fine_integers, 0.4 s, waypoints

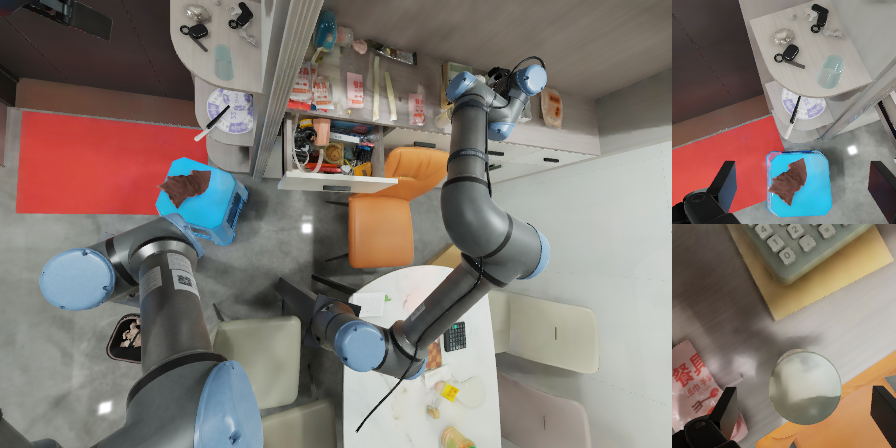R 866 -501 334, 26 -6 -96, -22 -98 0, 87. L 379 373 645, 49 0 -87, 0 -100 0, 88. Camera 143 60 1086, 19 -30 -94, 29 -89 34
86579,-50096,33382,30664,-3379,4138,8722,37884,37332,64531,30371,64,7991,8760

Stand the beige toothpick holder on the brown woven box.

86859,-50392,29128,30665,-3535,3988,8722,37883,37332,64532,30372,64,7991,8760
